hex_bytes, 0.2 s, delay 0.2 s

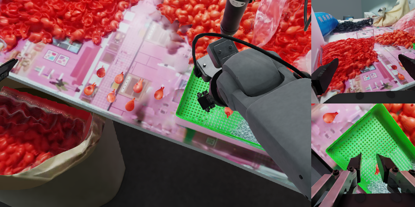R 120 890 353, -5 96 27, 88 -9 47, 29. L -308 780 426, 62 26 74, 77 -3 -64, 100. Camera 959, 0 93 36, 100 0 0

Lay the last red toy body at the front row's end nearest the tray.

7C985C80D734789B75B41800800800800800800000
